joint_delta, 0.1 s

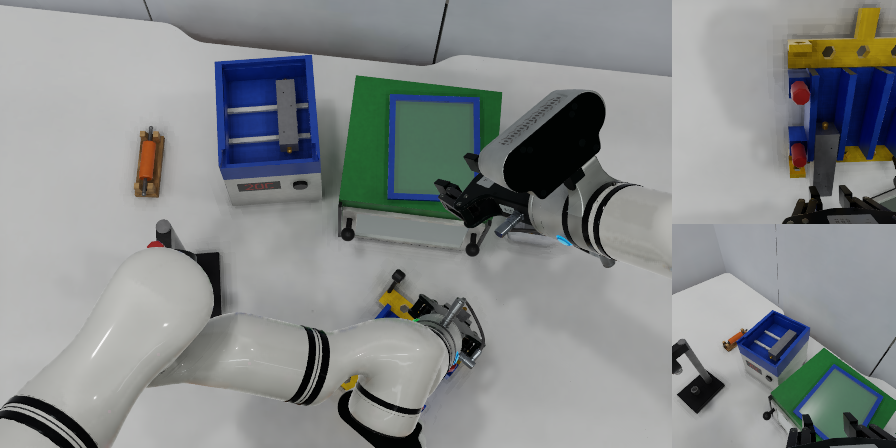R joints 64 53 -149 -103 84 31 16, 426 -82 271, 42 49 -76, 76 -65 0, 33. L joints -83 -121 160 63 -42 -52 107, 335 -108 56, 38 -24 -89, 54 84 0, 23. Camera 115 3 1025, 31 4 -95, 12 -99 0

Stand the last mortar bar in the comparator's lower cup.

R500500500500500500500499 L507483510474550524473505
